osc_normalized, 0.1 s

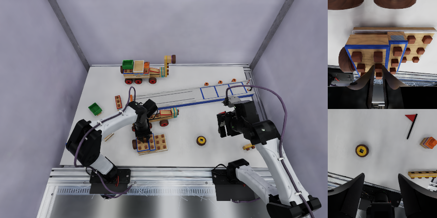R 177 -255 198, 56 15 -82, 27 -96 2, 66. L 169 134 72, 0 -1 -100, 18 -98 1, 13. Camera -173 15 960, 51 2 -86, 1 -100 -2

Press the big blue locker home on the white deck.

[0.000, 0.000, 0.000, 0.000, 0.000, 0.000, -0.58, -0.002, 0.001, -0.001, 0.000, 0.000, 0.000, 1.00]
